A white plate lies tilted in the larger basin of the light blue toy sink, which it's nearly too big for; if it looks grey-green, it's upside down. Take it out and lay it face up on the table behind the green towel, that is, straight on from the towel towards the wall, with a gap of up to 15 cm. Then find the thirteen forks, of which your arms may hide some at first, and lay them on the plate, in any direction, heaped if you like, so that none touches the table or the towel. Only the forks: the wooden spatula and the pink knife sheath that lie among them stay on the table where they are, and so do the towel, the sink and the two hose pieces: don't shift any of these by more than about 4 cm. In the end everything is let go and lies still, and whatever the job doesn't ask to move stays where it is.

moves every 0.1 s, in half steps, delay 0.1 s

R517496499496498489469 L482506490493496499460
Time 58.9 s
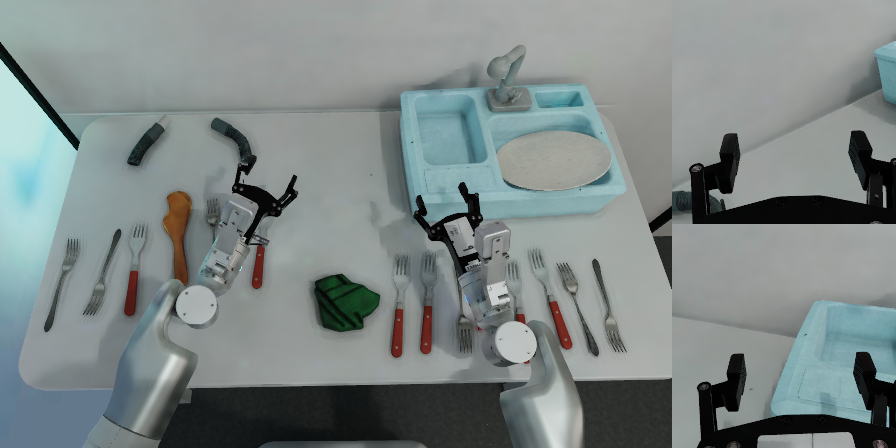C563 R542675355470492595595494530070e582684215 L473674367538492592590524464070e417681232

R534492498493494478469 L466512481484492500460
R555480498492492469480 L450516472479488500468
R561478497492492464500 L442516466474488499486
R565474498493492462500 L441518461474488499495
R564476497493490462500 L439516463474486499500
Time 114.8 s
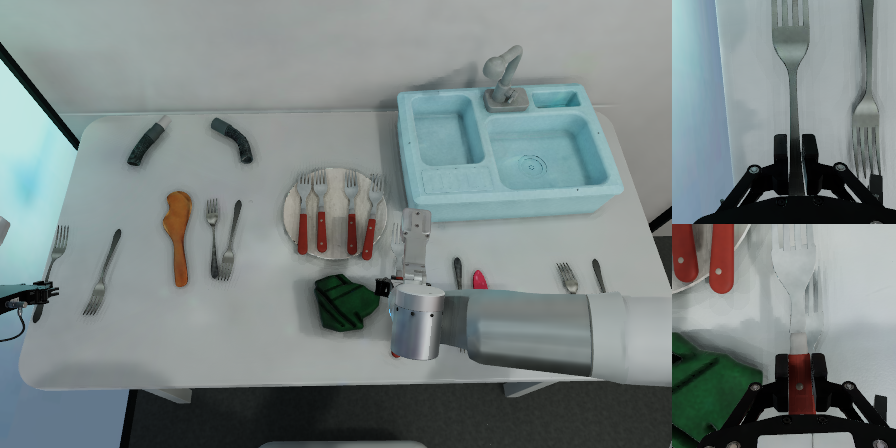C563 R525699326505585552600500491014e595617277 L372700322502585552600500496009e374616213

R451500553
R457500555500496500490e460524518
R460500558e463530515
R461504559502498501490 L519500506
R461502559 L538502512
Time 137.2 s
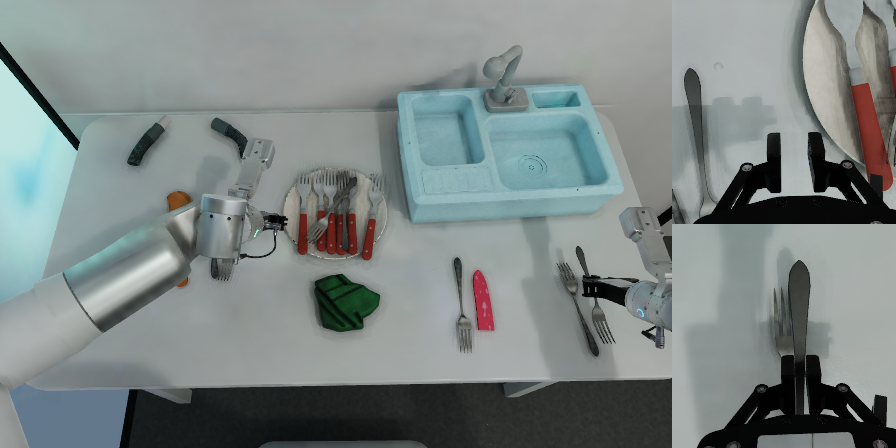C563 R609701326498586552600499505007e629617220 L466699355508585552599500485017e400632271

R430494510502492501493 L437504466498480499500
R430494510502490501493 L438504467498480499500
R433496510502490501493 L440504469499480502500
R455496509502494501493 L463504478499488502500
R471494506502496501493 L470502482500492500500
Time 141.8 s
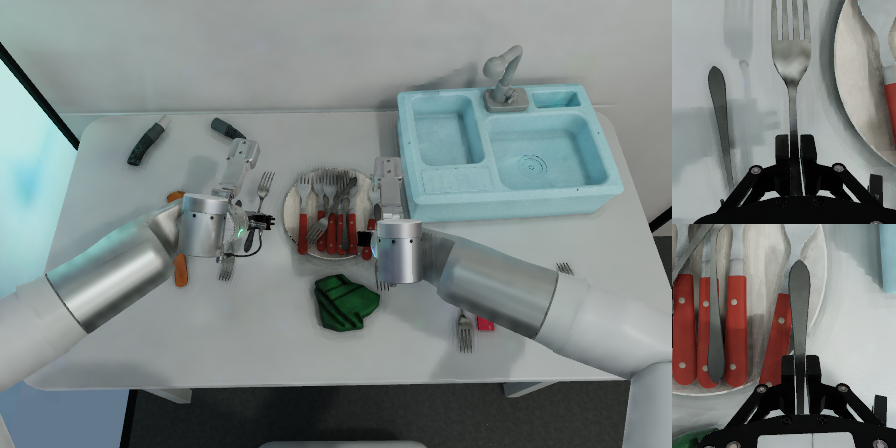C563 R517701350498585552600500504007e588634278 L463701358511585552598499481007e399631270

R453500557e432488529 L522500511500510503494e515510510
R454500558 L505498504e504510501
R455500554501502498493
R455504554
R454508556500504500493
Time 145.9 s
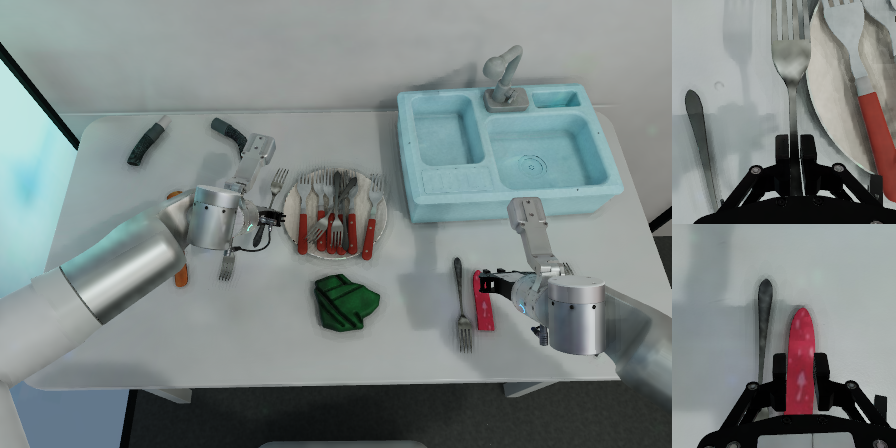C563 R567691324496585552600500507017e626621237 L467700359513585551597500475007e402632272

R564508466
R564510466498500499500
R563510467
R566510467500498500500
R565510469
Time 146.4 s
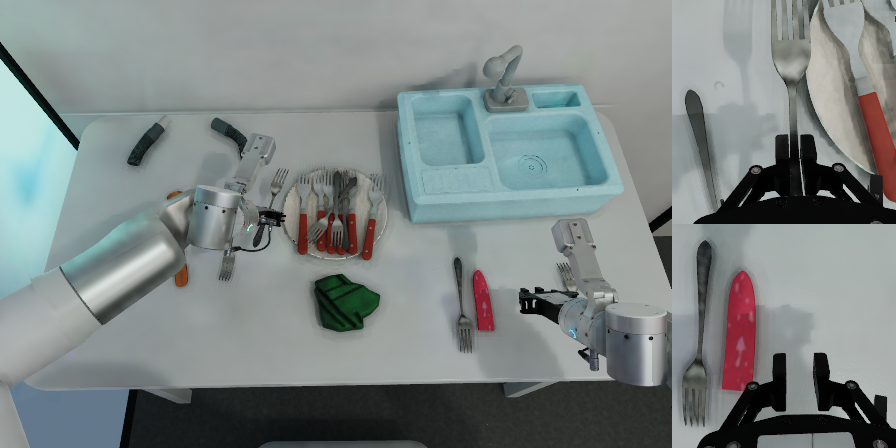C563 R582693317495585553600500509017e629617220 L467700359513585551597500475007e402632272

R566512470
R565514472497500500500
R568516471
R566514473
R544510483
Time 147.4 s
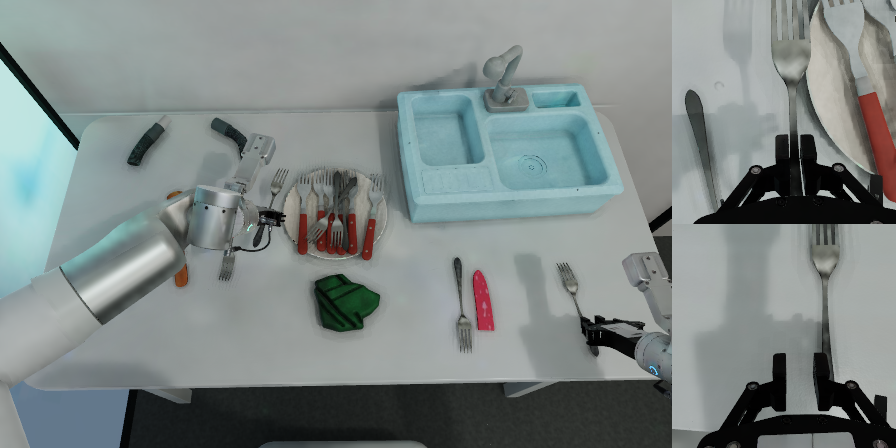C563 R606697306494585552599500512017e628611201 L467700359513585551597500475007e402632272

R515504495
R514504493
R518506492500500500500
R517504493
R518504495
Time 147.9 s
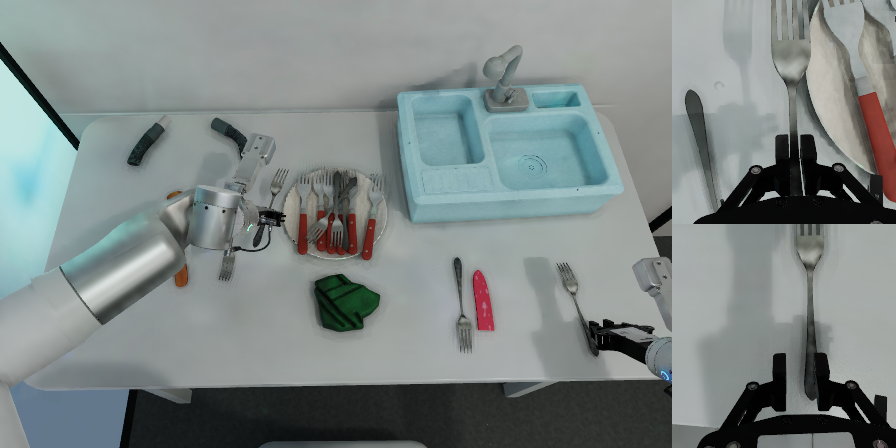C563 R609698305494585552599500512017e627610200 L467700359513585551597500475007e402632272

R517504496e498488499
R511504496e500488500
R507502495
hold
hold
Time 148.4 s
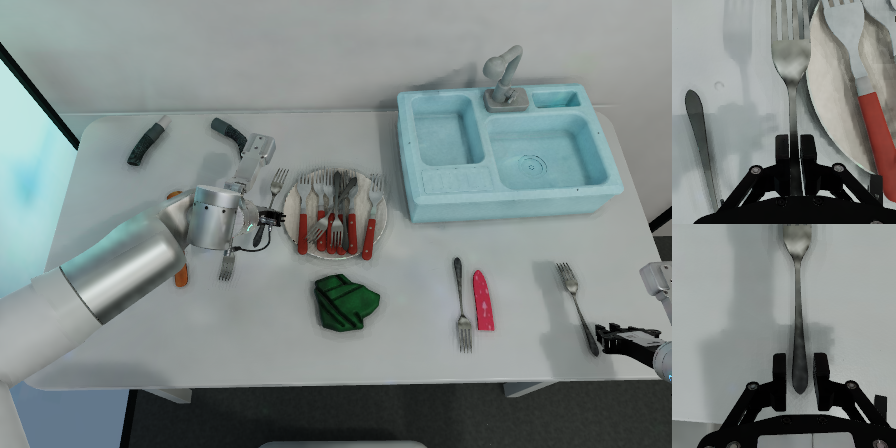C563 R612699304494586551599500512017e627609200 L467700359513585551597500475007e402632272

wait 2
R499514510 L519502506500508500494
R499528520 L536502513500516500494
R495544527500498500500 L556500517498522499494
R495550533 L562496523501526498494
R495556524 L567496524501528498494
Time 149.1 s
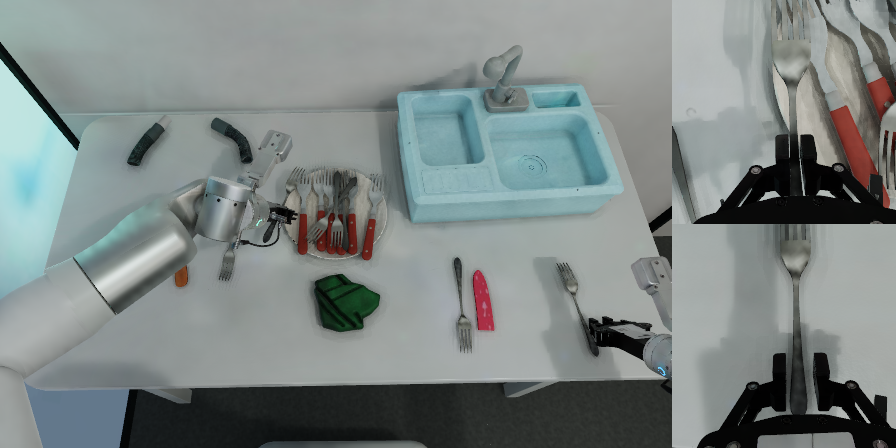C563 R611704309494585552599500512017e628611204 L475701362519585549593500463007e406632275

R497556516 L565500523500526500494
R499542504 L561506521500524500494
R500528500 L555512519500522500494
R500514500498500499482 L528520511500512503494
R498510499498498499482 L510522504
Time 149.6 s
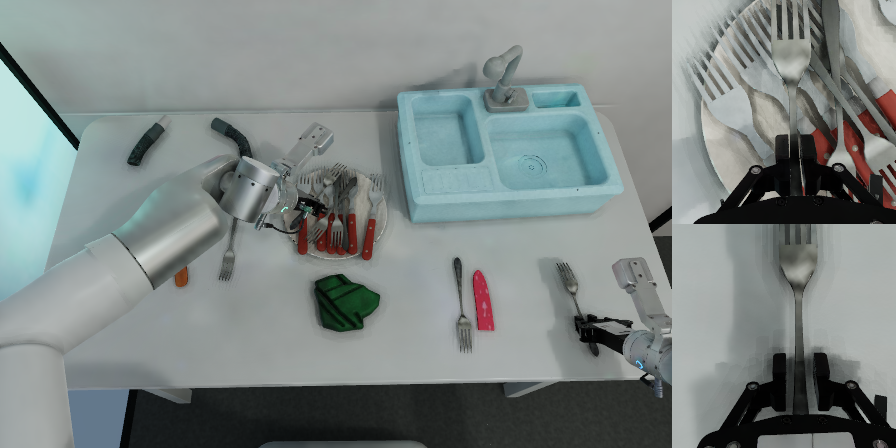C563 R611714312493585552599500512013e629614212 L489703367529585544583500444007e416630282

R498504499500498500491 L503514500500500500514
R498504499500500500492 L504508498498500499511
R500504497500500500492 L504502498500502497508
L504500498
hold
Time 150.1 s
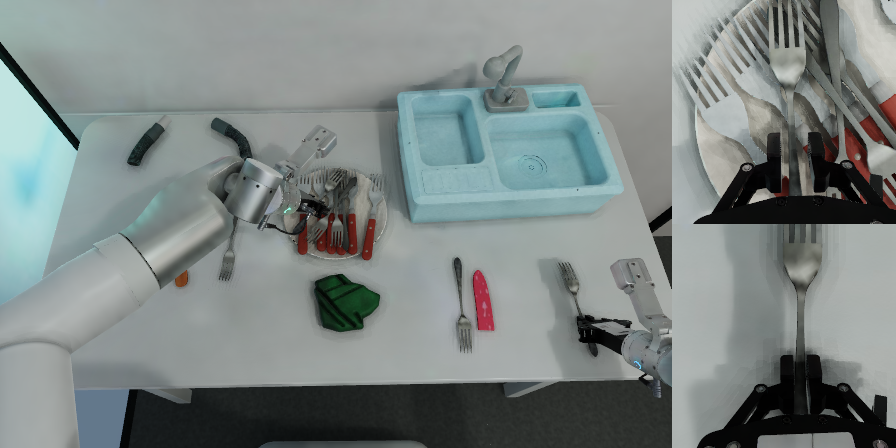C563 R611714312494585552599500513008e629614212 L489705368530585544583500444017e418631282

L504502498
L504500498
R500474497 L494474495500496500500
R498446499 L481448491500492500500
R486426509 L461452490503486500500
R471422515 L448476486503482500500
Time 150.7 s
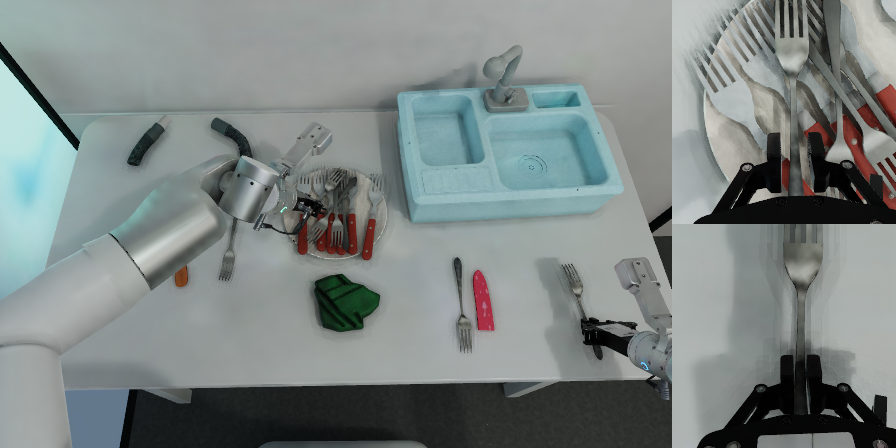C563 R610710310493586550599500513008e629613210 L487700366528585545585500447017e415630281

R474442512 L459496483500486500500
R464466514503502500492 L455500482498484499500
R450482512 L445500478498478499500
R430486513 L430502476500474500500
R430490513504500501492 L433502473500476500500
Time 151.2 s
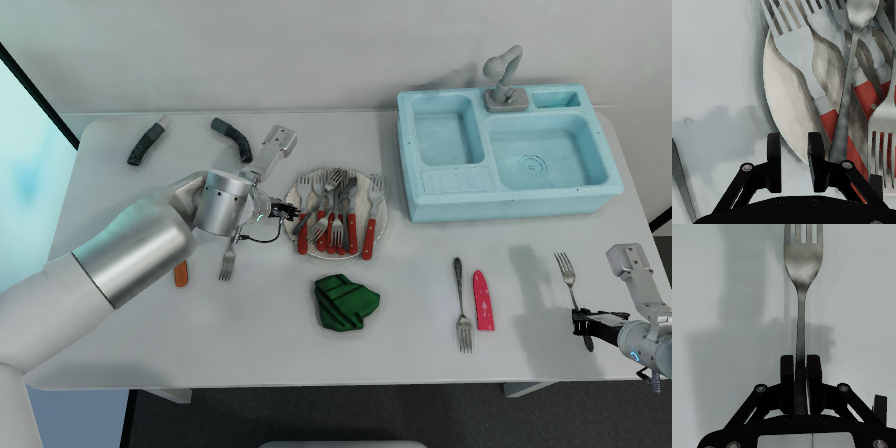C563 R601701311495586550599500511008e629613209 L473699361519585549593500463017e405631275

R430492513 L433502473500476500500
R434494512 L436502476501476498500
R458494508502500501492 L461502484501486498500
R465494507 L468502485500488500500
R465494509 L465500485500486500500
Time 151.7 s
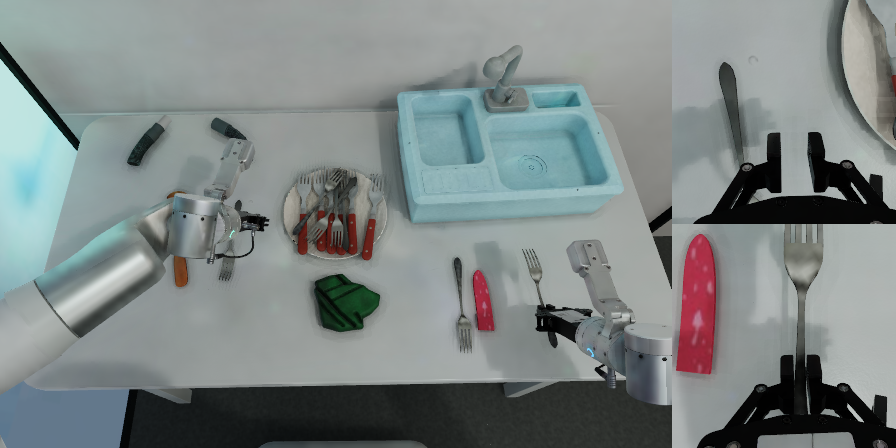C563 R588701313495586551600500510008e629616215 L459699356510585552598500481017e396631267

R461494508 L464502487500488500500
R469494508 L470500489500490500500
R482494505 L484500494
R485494505 L488498495500496500500e495510490
R486494507501502498492 L487500494500494500500e494510489
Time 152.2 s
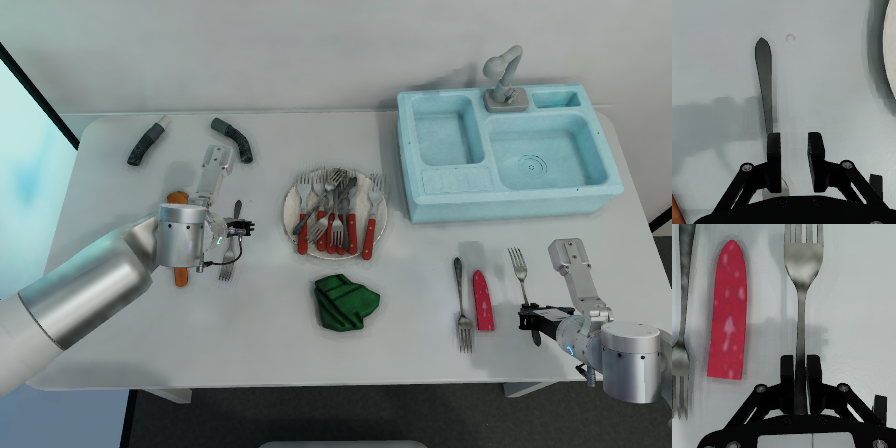C563 R581701313495586551600500510008e629617219 L452700353505585552599500489017e393632264

R483494507 L484500494
R483492507 L486500495500494500500
R483492507 L486498495501494498500
R483494507 L487500494501496498500
R486494507 L489500498
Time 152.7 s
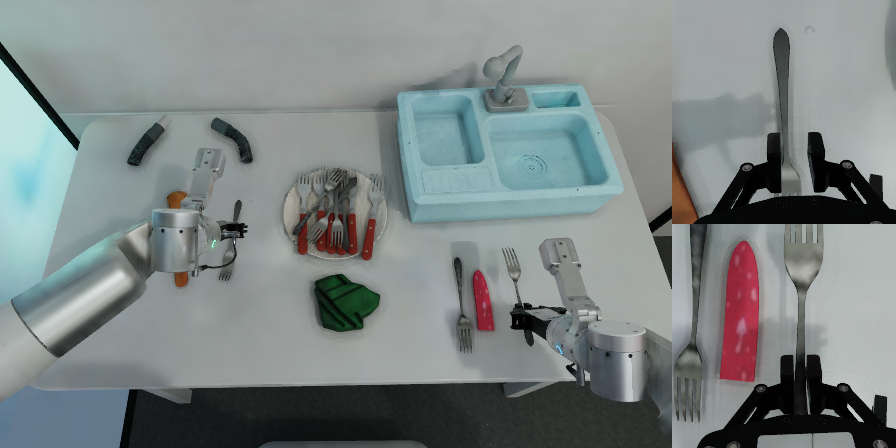C563 R578701313496586551600499509008e629618222 L449700352503585553600500494017e391633262

R495494506 L496500499
R498492506
R499492504
R499494504
R499494504
R499494504
R500496503
hold
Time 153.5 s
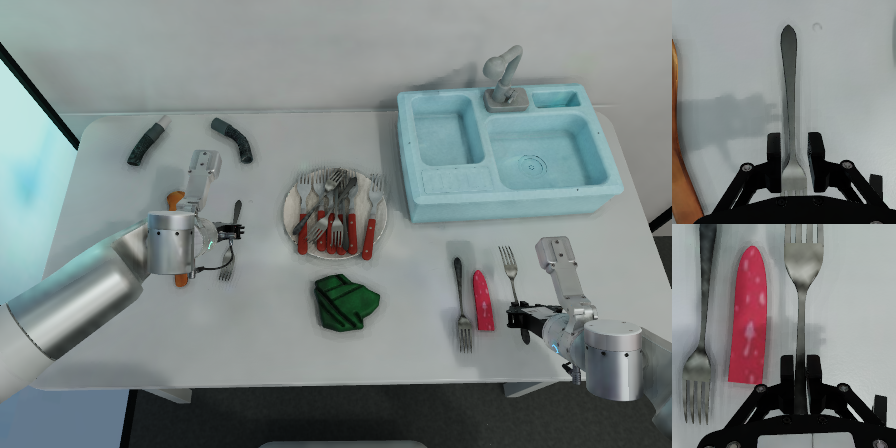C563 R577700314496586552600499509008e629619223 L448700351503585553600500495017e391633261

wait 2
R480500504 L499512513500498500500
R462500507502502501492 L502526525
R440500508 L502540534
R432502507 L501550538
R425502506499500502492 L499554531
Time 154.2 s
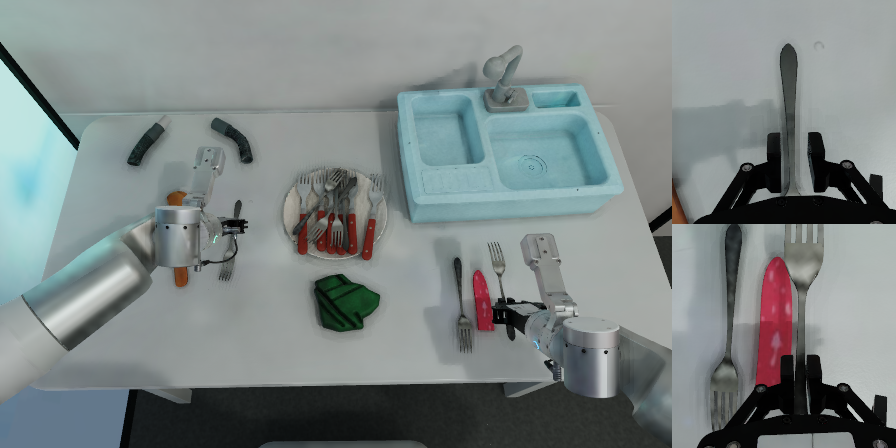C563 R570700315497585553600499507008e628622229 L448705357503584553600500495017e394635264

R427502508 L500556521
R426502509 L501544508
R428502509500500500492 L500530500
R428502509 L498514499497500500483
R427502511499500502492 L498508499497500500483
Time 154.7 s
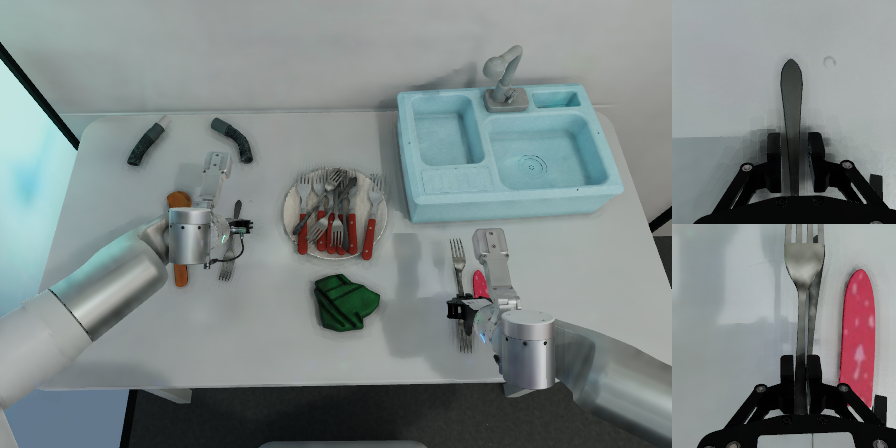C563 R552700317497585552600499506008e622628245 L448714361503585553600500495013e398638267

R429500512 L500506497499500502491
R430500513500502500492 L500506497499500502491
R430500516 L507476498499502502491
R432502520 L511448499
R458500514 L509450505
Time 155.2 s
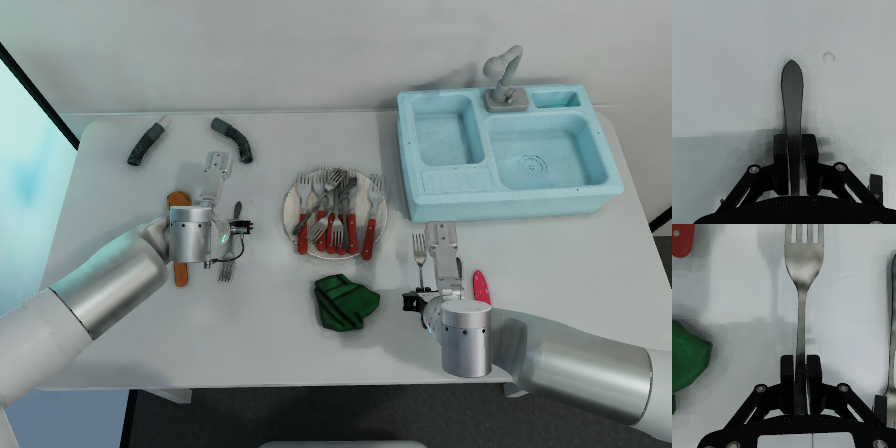C563 R535701321498585552600500505008e611634260 L449713360502586552600500495009e398637267

R460500518500502500492e466488539 L508444509503502500491
R451502526e452482551 L511436502500504500491
R463500521 L509446508e497494500
R466500524 L502474507e498504499
R457504534
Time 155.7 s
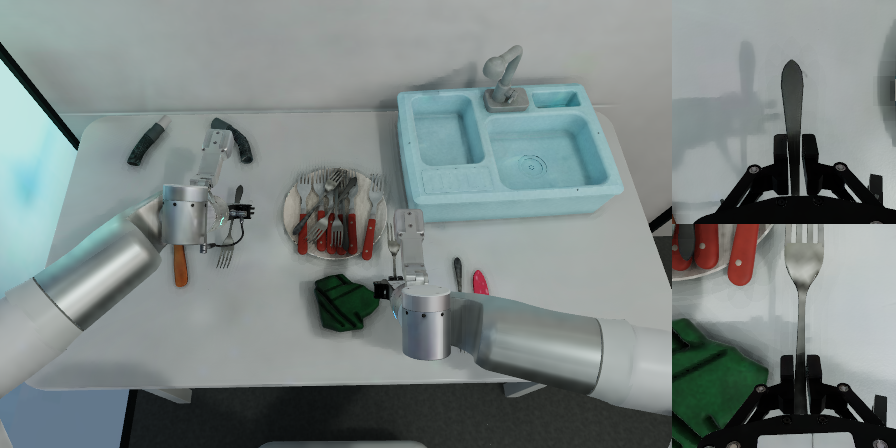C563 R524700326498585552600500504008e601633271 L451700361504585552600500493009e397634268

R446502543500502500492e442484545
R448500547e442478542
R454498553
R454500553
R454502550
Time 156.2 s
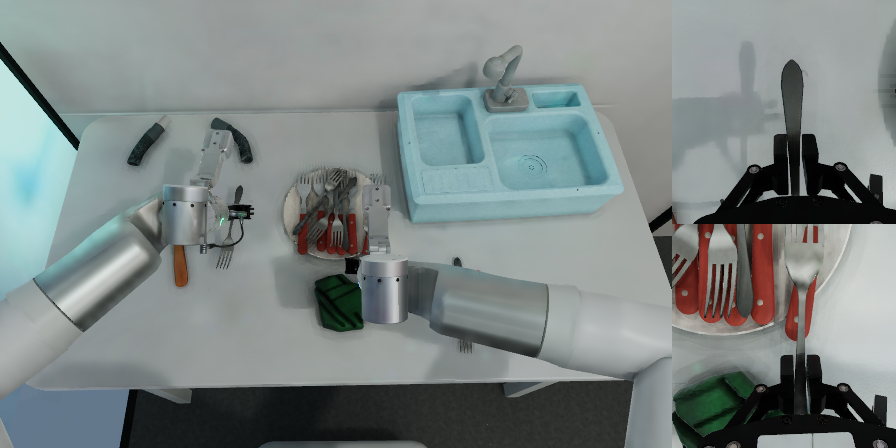C563 R512701337499585552600500502008e588631279 L451700361504585552600500493009e397635267

R452500551502502501492
R452500551
R452500551
R452500551500502500492
R455500551
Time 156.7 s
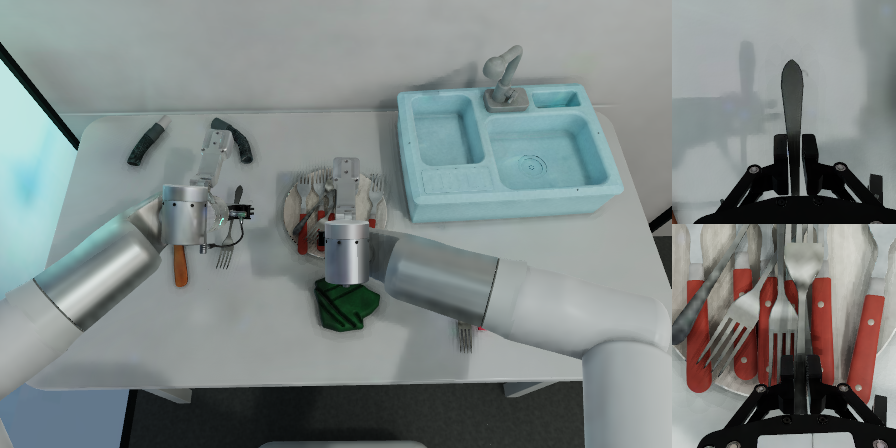C563 R501701350499585552600500501008e573631284 L451700361504585552600500493009e397635267

R458508548
R461514545
R478522526
R495528506
R503522497498502499514
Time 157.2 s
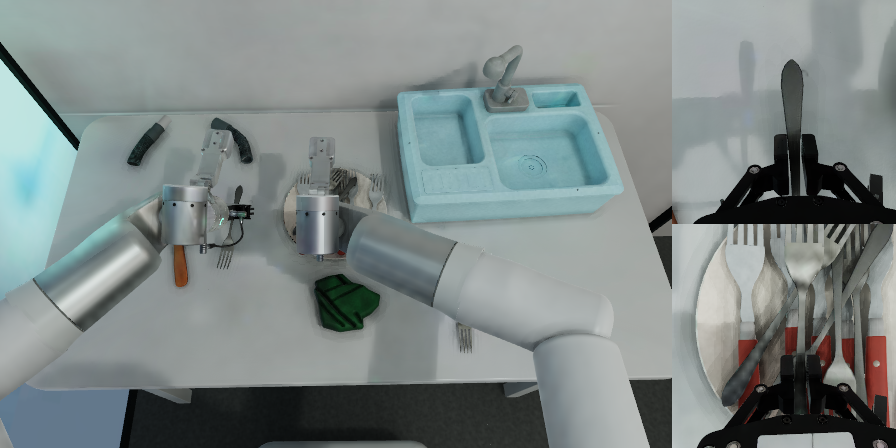C563 R492703360499585553600501501008e560632286 L451700361504585552600500493009e397635267

R500510497498502499510e495516496
R498504499498500499507e497514497
R500506497
R501506498
R501504498
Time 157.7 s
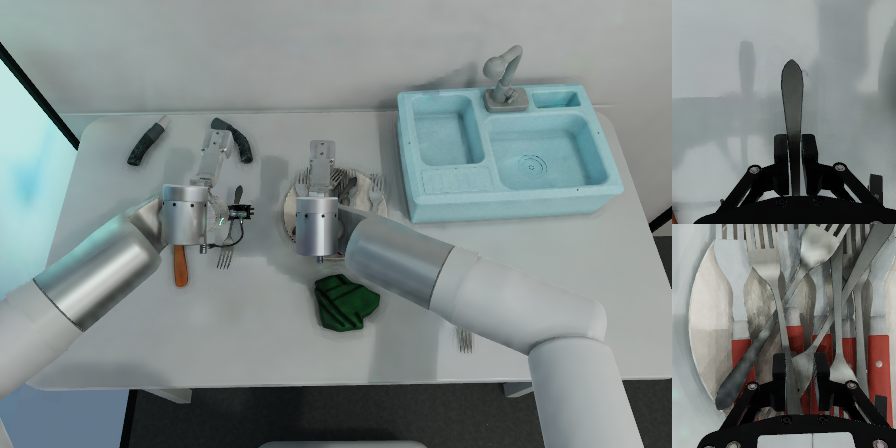C563 R492705359500585552600500500018e560634286 L451700361504585552600500493008e397635267

R511478494
R518450489
R537454482
R553476472
R566496464
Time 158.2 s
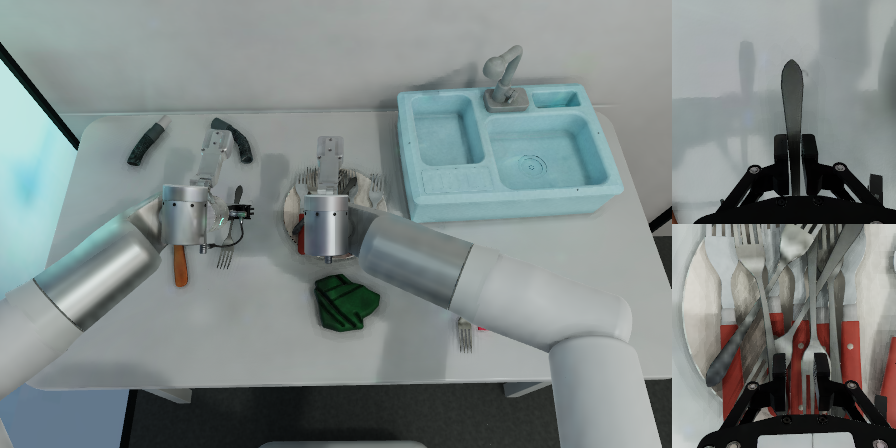C563 R497698356500585552600500500018e567632285 L451700361504585552600500493008e397635267

R564500463
R564502463
R564502463
R565502462500502500500
R567504463
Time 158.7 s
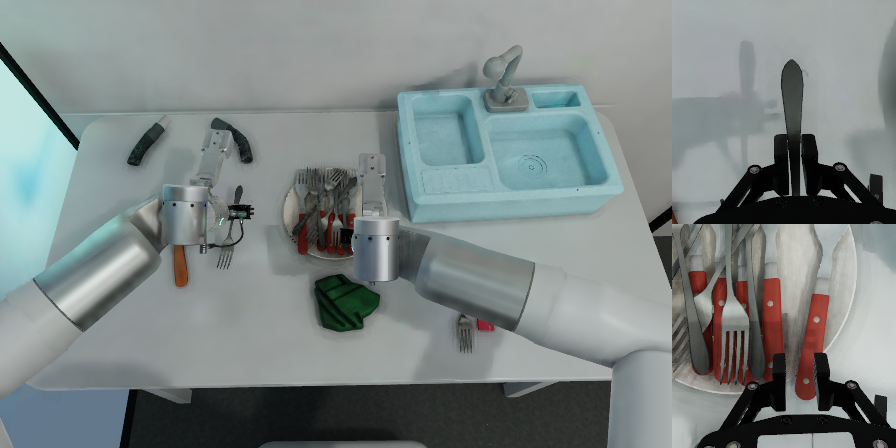C563 R513698347500585552600500500018e585631280 L451700361504585552600500493008e397635267

R567504463
R564502463
R564502463
R564504463e558478461
R565504462e555476458
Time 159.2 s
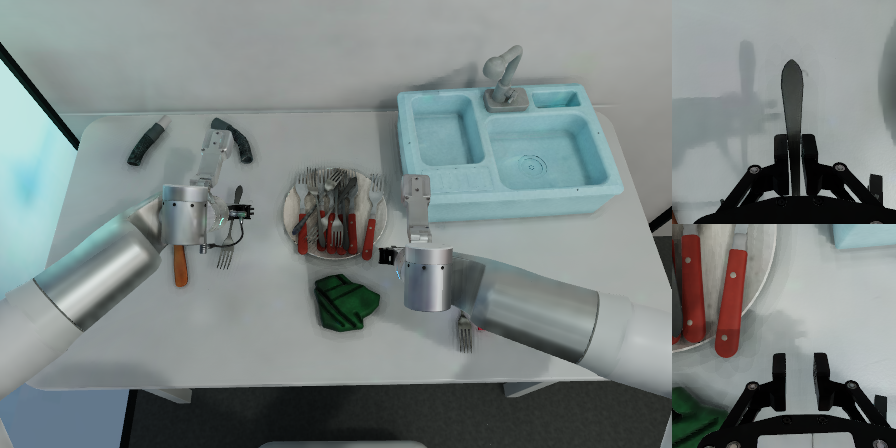C563 R529699338500585552600500499018e601630271 L451700361504585552600500493008e397635267

R566498464
R566498464
R561500466
R540500479
R533500481
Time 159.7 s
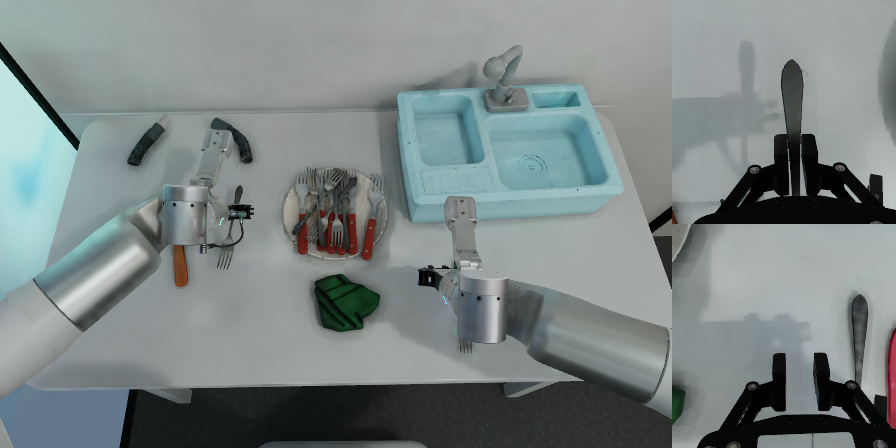C563 R544699329500585552600500499018e613626260 L451700361504585552600500493008e397635267

R533500478500502500500
R537502479
R527502484
R522502487
R518502489
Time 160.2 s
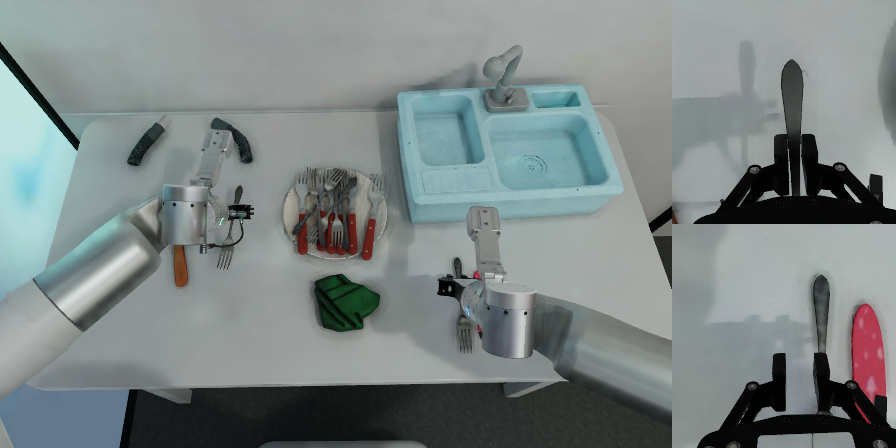C563 R552699325501585552600500498018e618624253 L451700361504585552600500493008e397635267

R515502489e509486487
R514500491e509486487
R514496493
R514498493
R511500494
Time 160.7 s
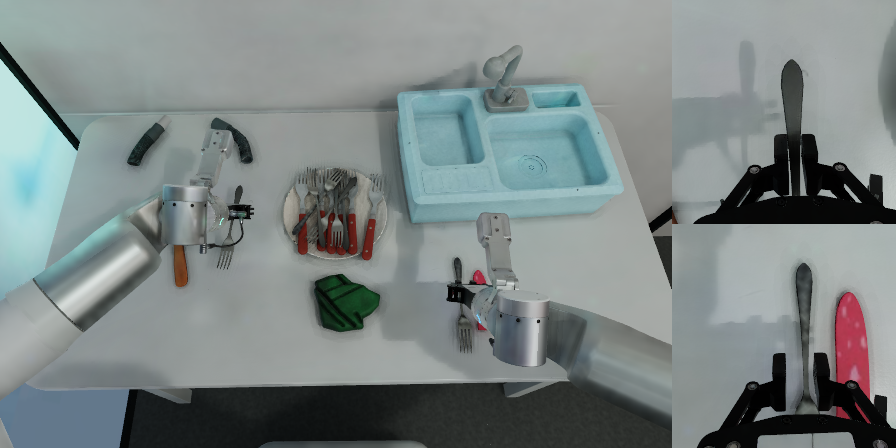C563 R555699323501585552600500498018e620623250 L451700361504585552600500493008e397635268

R505498497
hold
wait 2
R501512508 L519500503500504500492
R501526517 L536500505500510500492
R503544524 L557500507500514500492
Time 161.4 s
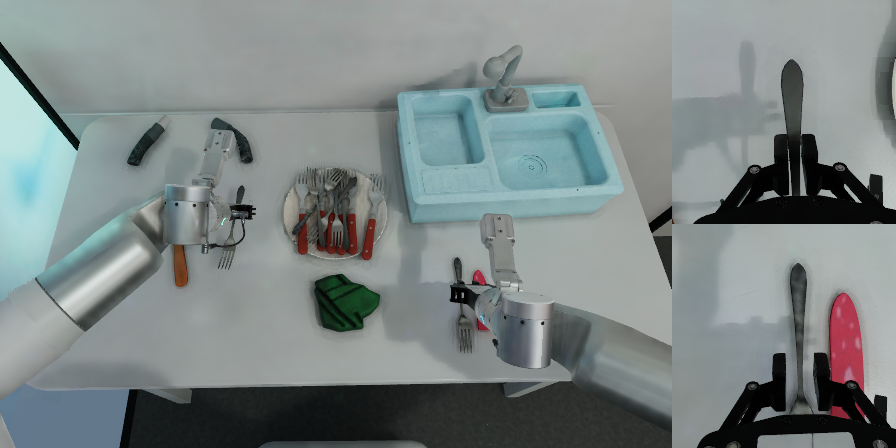C563 R556700323501585552600500498018e621623249 L453700361505585552600500491008e398635268

R502554528500498500500 L564500508500516500492
R501556520 L572500509501518498492
R502556510 L569502510500518500492
R500540503 L569502510500516500492
R501526498 L569500510500516500492
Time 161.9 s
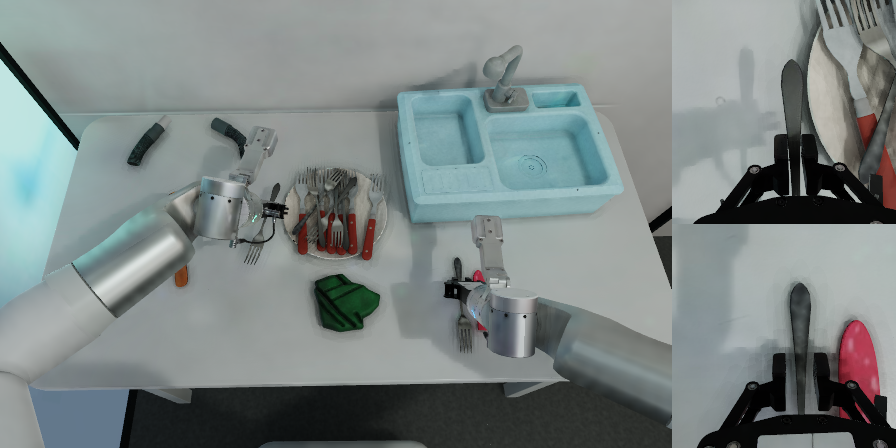C563 R557712329500585553600500499018e618627253 L470700363512585551597500476008e406635274

R498514499498500499482 L569500510500518500492
R498510499498500499482 L567500511500518500492
R498506499500500500491 L567500511500516500492
R501504498500500500493 L569500510500516500492e545506521
R500474497500500500493 L564500508500516500492e545504518
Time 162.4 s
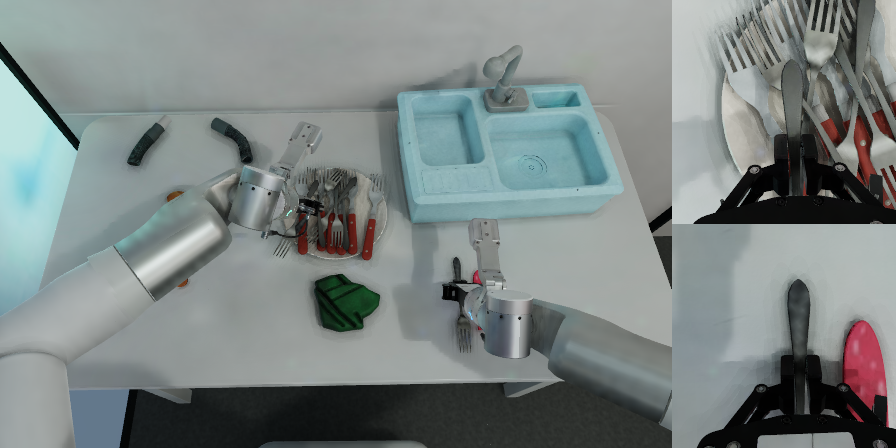C563 R556714329500585553600500499008e617627254 L487700366520585549592500462008e416635280

R500444497500500500493 L563502507500516500492
R499446504 L543502506500510500492
R481450513 L543500506500510500492
R463450512 L549500508500512500492
R459452517 L543500506500510500492
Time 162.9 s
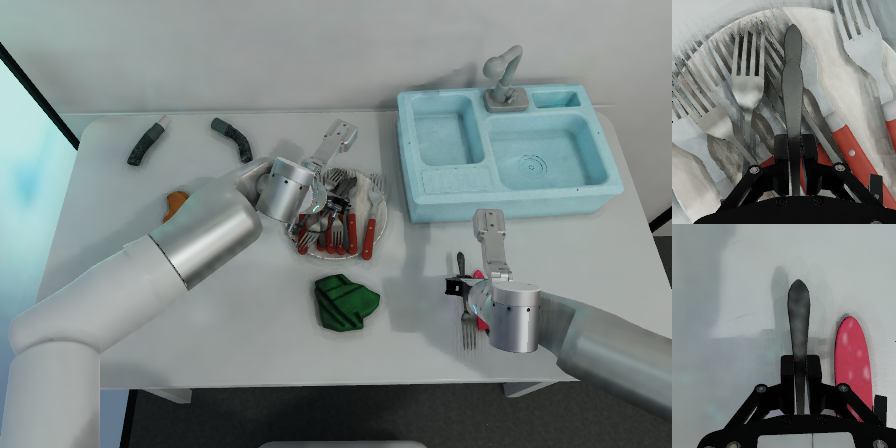C563 R555705329501585552600500498008e618625254 L500701367526585546587500451008e425635284

R449474519 L540508506500510500492
R436492521 L546516508500512500492
R433496521 L533522505500508500492
R445498518 L511522502
R470498511 L499516502502500501514
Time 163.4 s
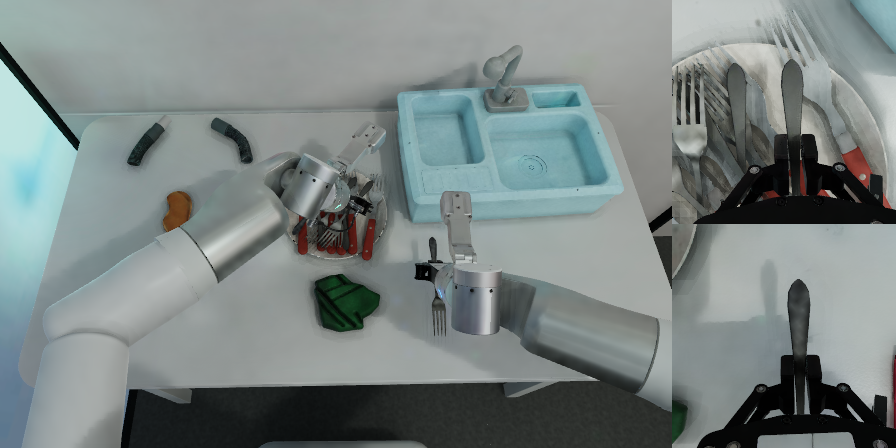C563 R541700333501585553600500499008e611625263 L510703368530585543583500444008e434634286

R489500504 L501510498500500500510
L503502500500500500507
hold
hold
hold
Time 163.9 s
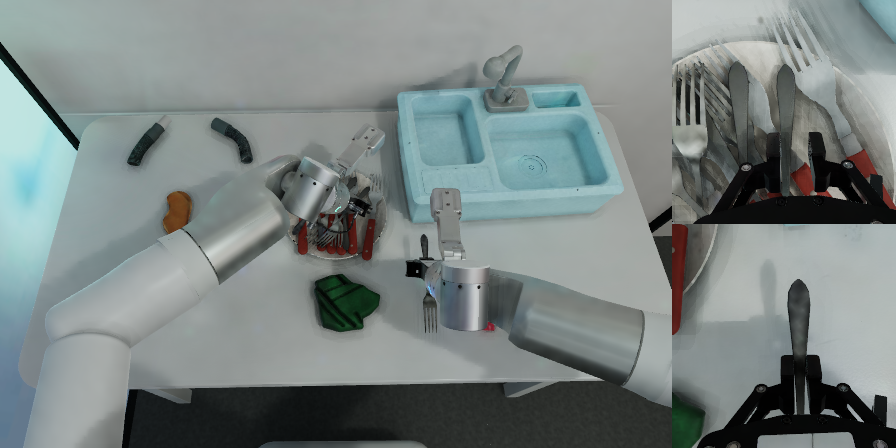C563 R539700334500585553600500499008e608626266 L510705368529585544583500444017e433635286

L495474493501500498540
L488444487505502497540
L491452492505502497540
L477466480509500492521
L466472460516502488509e409504468
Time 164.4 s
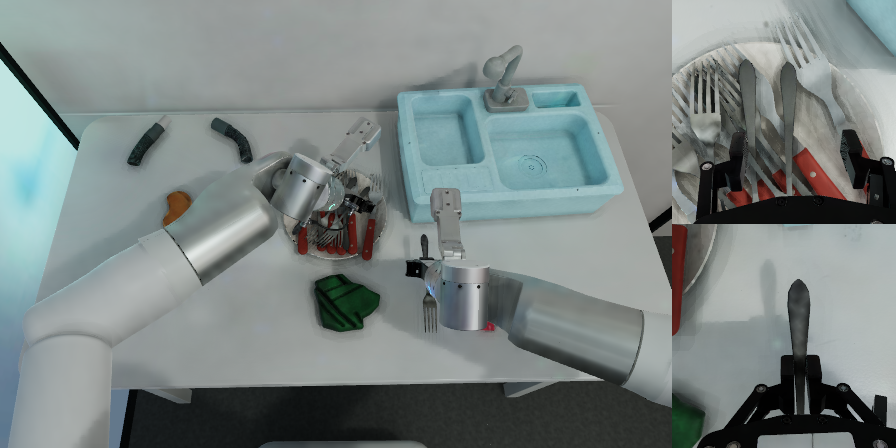C563 R539700334500585553600500499008e608626266 L508697366532583547583500444063e427633284

L453476451520502486500e392506453
L451480447519502487500
L451484444517502486500
Re499486504 L451482447519502485500
Re499486504 L452482445519502485500
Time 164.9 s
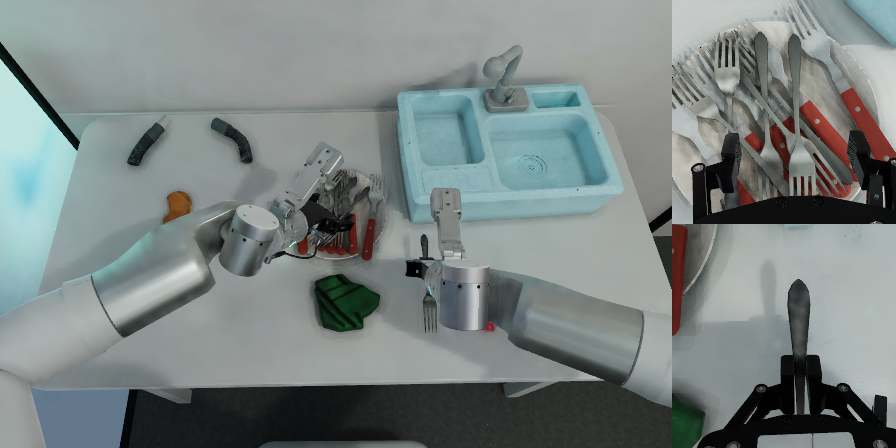C563 R539700334500585553600500499008e608626266 L497690355542568560582500443068e404635272

R500496503 L452484442517502486500
L452484442517502486500
L452484445517500486500
L452484445517500486500
L454486444517502486500
